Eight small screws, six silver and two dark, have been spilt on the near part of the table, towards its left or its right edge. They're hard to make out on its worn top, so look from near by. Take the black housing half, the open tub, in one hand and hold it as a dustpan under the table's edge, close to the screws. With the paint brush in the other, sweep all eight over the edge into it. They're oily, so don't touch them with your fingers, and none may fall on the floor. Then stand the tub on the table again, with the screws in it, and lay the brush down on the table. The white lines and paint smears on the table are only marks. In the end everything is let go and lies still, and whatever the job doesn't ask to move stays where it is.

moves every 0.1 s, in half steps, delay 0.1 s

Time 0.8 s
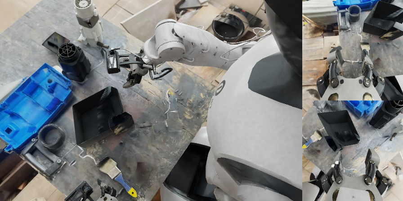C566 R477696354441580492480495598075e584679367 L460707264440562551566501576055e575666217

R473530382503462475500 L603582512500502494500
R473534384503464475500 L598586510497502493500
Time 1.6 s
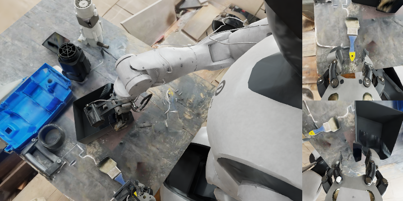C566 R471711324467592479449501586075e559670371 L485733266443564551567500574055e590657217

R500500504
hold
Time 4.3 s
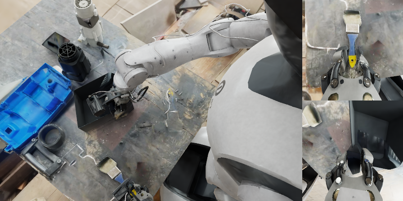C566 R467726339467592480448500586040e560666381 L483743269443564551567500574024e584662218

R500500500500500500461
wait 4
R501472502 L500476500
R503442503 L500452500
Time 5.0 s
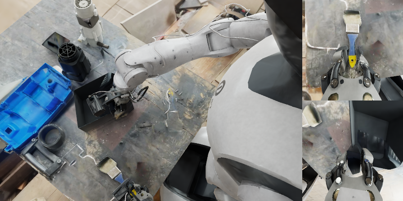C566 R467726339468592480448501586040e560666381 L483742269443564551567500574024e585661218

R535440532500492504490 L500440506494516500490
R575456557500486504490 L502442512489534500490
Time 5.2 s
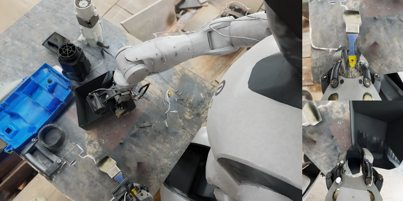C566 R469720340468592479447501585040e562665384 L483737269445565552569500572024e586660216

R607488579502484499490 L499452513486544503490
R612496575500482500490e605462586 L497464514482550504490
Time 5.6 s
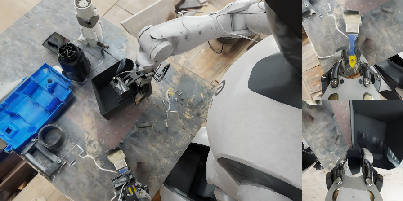C566 R489717354470592475437501578040e581659400 L485730272464572560589507546024e578661207

R613502579502482499490 L497476520484552502490e402500432
R615500578502484499490 L497478520484550502490e388494429
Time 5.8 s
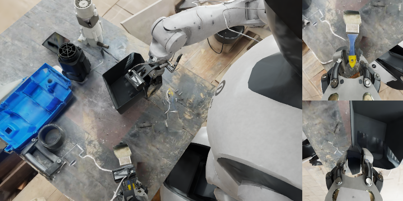C566 R501717362471592473432500574040e592653407 L486727273476575561596508528024e570662202

R613500579502484499490 L501482519482554503490
R615502578501484497490 L501484521482554503490
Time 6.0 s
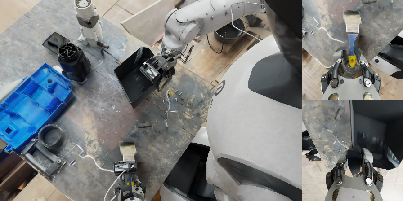C566 R512717370472592471428500569040e602644412 L486725275488579560599509508024e559661195

R616502580501484497490 L498484524482552503490e382490476
R617502582502482499490 L500482528484552502490e355466467
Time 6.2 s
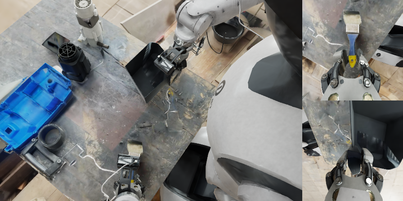C566 R523717378474592469424500565040e611631415 L487724277499583556599509488024e548661193

R618504581503482497490 L501486532482554503490
R622506580502484495490 L503488537482554503490
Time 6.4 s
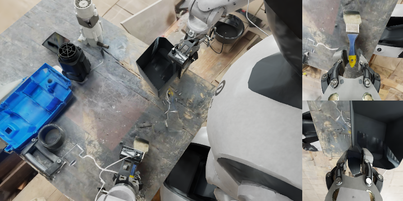C566 R534717386475591468420499559040e616618417 L488722280509586550595508470024e534657190

R621506583502484495490 L506490551486542503490
R621506583502484495490 L505496558489530504490
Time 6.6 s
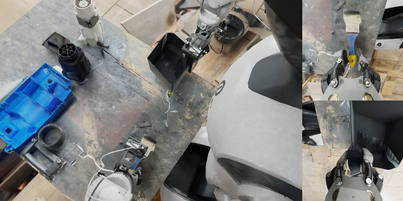C566 R545717394477591466416499554040e618606416 L490721285517589543588505453024e520654192

R620504581501484497490e489420489 L514500572494516502490
R621504583501484497490e484436491 L513502574499506503490
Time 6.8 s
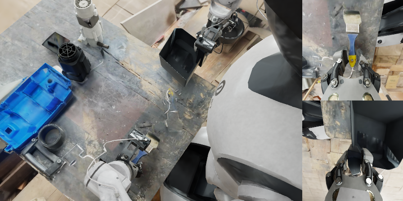C566 R557717402479591465413499549040e618597415 L491721291520590538584504445024e512654197

R624506584502484495490 L517504573e463508548
R620506581502484495490 L519504572e458500548
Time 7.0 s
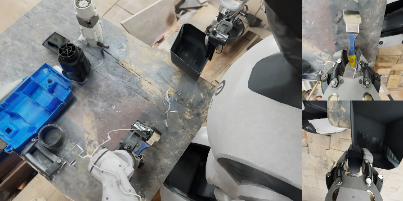C566 R569717410482591464410499543040e616591415 L492722298520591537583504445024e509656202

R598544566502488495490 L514504565
R577582550501490497490 L516504565
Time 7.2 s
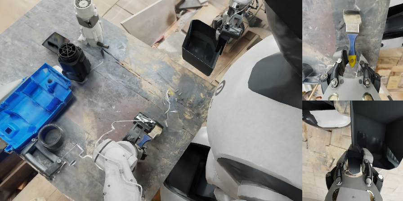C566 R580719418485592464407499537039e616591415 L494723305520591537583505444024e506656207

R537614514 L509502540
R512630498 L502498516e473482508
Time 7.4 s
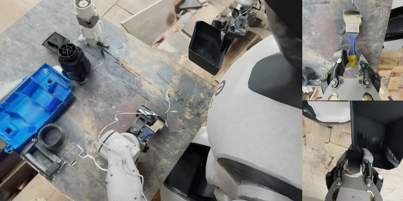C566 R586728422486592464406500534039e616599416 L496723310520591537583505444024e504658211

R492636486 L496500501e469472497
R491636488 L494500496
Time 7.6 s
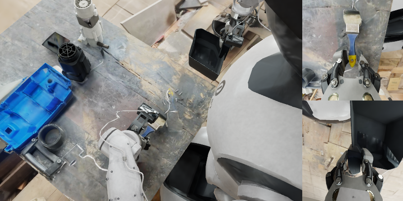C566 R587742422487592463406500533039e618613416 L496723312521590538583504444024e502657212

R490614491
R485592495
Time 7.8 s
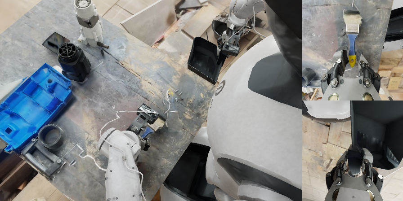C566 R587755421488592463406501533039e618626414 L496723311520591537583505444024e501655212

R489550500 L499498503e483484500
R494516500 L499498503e483484500
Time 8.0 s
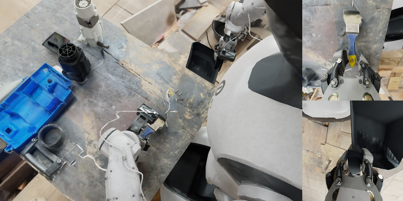C566 R586763420487592463406500534039e617635412 L496723311520590538583505444024e500655212

L496498500
hold
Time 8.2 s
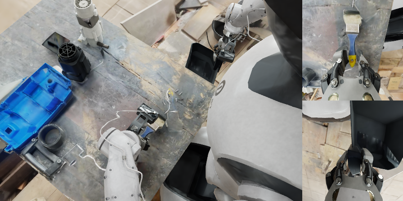C566 R586764420487592463406500534039e617637411 L496723311520590537583505444024e499653212

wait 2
R485500482 L501514504
R474500465 L505528507
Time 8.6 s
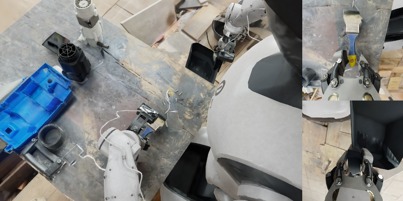C566 R586764420487592463406500534039e617637411 L495723311520591538583505444024e499653212

R467498453498498505490 L512528508
R471498451 L514522510e493498509
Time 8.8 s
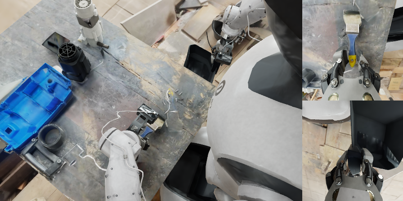C566 R582764416486592463406499534039e617636412 L496726312519591537583505444024e499654213

R472498455499500503490 L513514512e487494511
R472498455498498505490 L509508514
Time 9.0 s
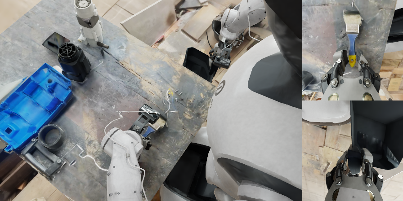C566 R579764412485592463406498534039e617636412 L497728313520590538583505444024e499654214

R486500473 L517502523
R496500491 L527502531
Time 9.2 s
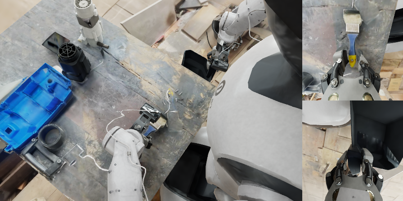C566 R577764408484591462406497533039e617636412 L498729315520591537583505444024e498654215

L535500542
L542500548
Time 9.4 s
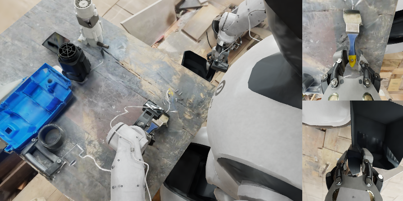C566 R576764408484591462406497533039e617636412 L501729318520591537583505444024e498656218

L545500551
L546500549
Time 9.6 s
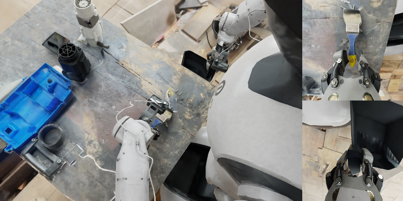C566 R576764408484591462406496533039e617636412 L505728323519591537583505444024e499658222

L546502549
L546502549
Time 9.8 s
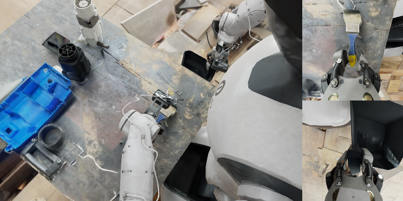C566 R576764408484591462406497533039e617636412 L509728328520591538583505444024e500660227

L544502550
L544502550
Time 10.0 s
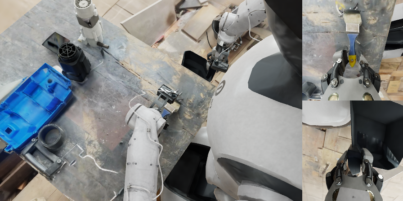C566 R576764408484591462406497533039e617636412 L513728333520591538583505444024e501661231

L544502550
L546500549
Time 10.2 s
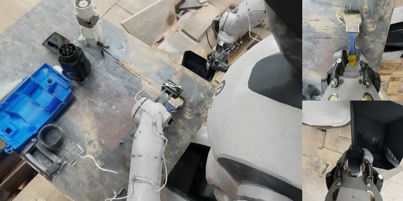C566 R576764407484591462406497533039e617636412 L517729338520591538583505444024e503663236

L546500549
L544502550
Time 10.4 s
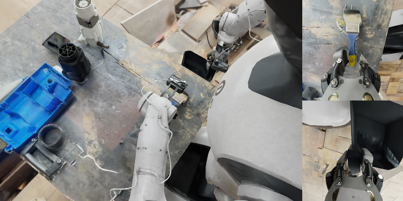C566 R576764407484591462406497533039e617636412 L521728343520591538583505444024e504664241

L544502550
L544502550
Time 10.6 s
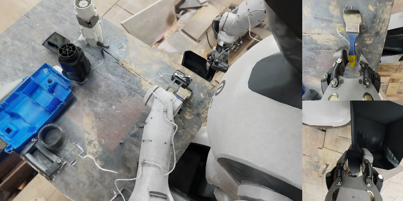C566 R576764407484591462406497533039e617636412 L525728348520591538583505444024e506665246

L546500549
L546500547
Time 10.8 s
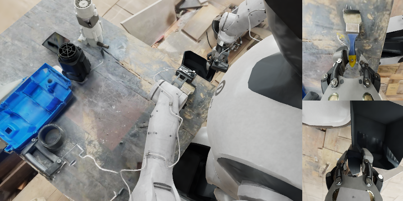C566 R576764407484591462406497533039e617636412 L530728353520591538583505444024e509665252

L544502548
L544502550
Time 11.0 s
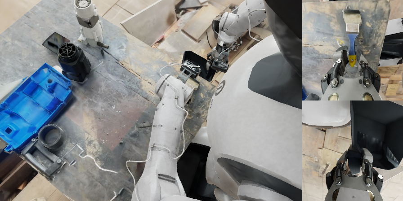C566 R576764407484591462406497533039e617636412 L534728358520591538583505444024e511665257

L539500541e532502539
L532500533e528502530
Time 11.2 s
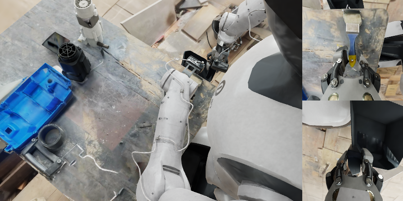C566 R576764407484591462406497533039e617636412 L538729363520591538583505444024e514665262

L520502520
L515500516
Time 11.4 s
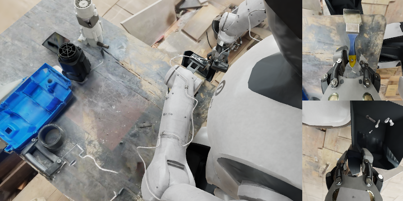C566 R576764407484591462406497533039e617636412 L540729365520591537583505444024e516665264

L507492508
L506482504
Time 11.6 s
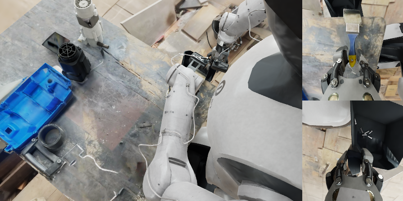C566 R576764407484591462406497533039e617636412 L541729366520591537583505444024e517665266

L487472483
L468464465
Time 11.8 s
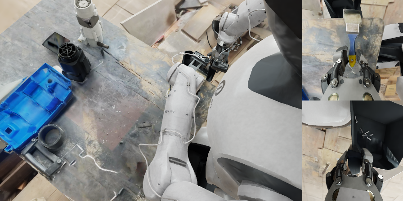C566 R576764407484591462406497533039e617636412 L542727366520591537583505444024e517665265

L436478443
L418490430
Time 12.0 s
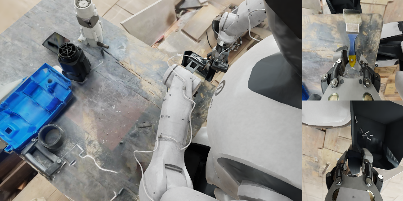C566 R576764407484591462406497533039e617636412 L538724361521591537582504444024e514665260

L406498420502496499490
L406494420
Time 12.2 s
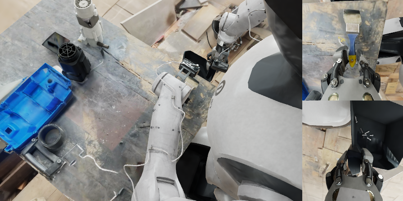C566 R576764407484591462406497533039e617636412 L529724353521591537583504444024e509665252

L405494418
L403496419
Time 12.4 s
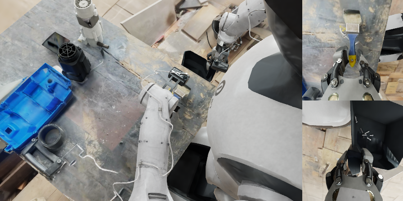C566 R576764407484591462406497533039e617636412 L520724344521590538583504444024e505664242

L405496418
L405496418
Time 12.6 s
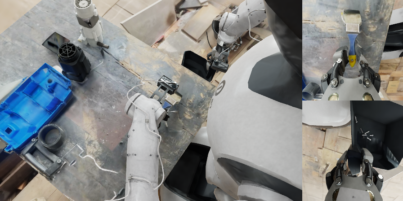C566 R576764407484591462406497533039e617636412 L510723336521590538583504444024e502662234

L416496431
L429496443499496503490
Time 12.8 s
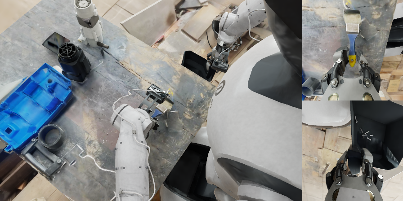C566 R576764407484591462406497533039e617636412 L501723328521590538583504444024e499659227

L462496472
L486496492
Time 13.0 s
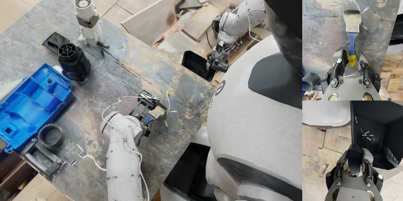C566 R576764407484591462406497533039e617636412 L495723323520591537584504446024e498657223

L501496502
hold
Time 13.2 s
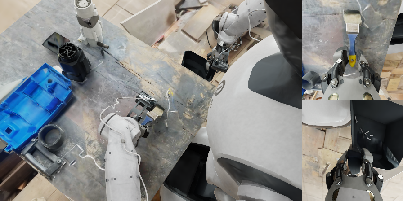C566 R576764407484591462406497533039e617636412 L495723322520591538584504446024e498657222

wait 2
L495512510502502499490
L494528517502504499490
L499528515
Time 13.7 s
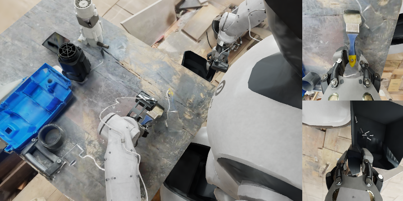C566 R576764407484591462406497533039e617636412 L494725323520590538583505445024e498657223

L509522512e487492516
L513514512e484488515
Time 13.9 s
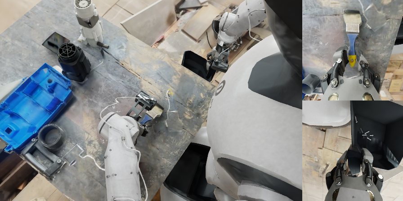C566 R576764407484591462406497533039e617636412 L494727325520590538583505445024e498657225

L508508510
L517504521
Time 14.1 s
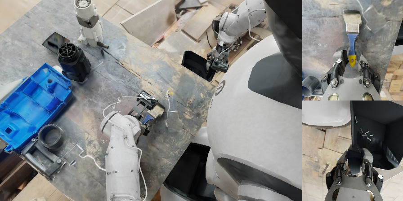C566 R576764407484591462406497533039e617636412 L495728326520590538583505445024e496656226

L527502532
L537500542
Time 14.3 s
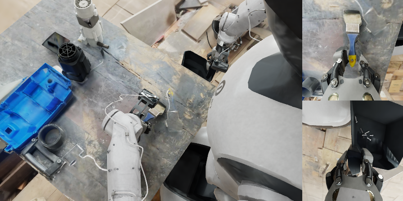C566 R576764407484591462406497533039e617636412 L497728328520590538583505445024e497657228

L540502545
L544502548e504506545
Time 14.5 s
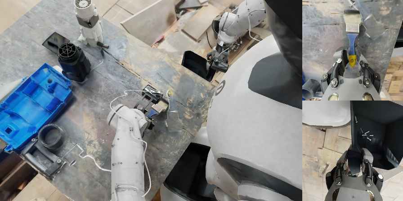C566 R576764407484591462406497533039e617636412 L500728333520590538583505445024e497658232

L543502546e504506545
L541500546
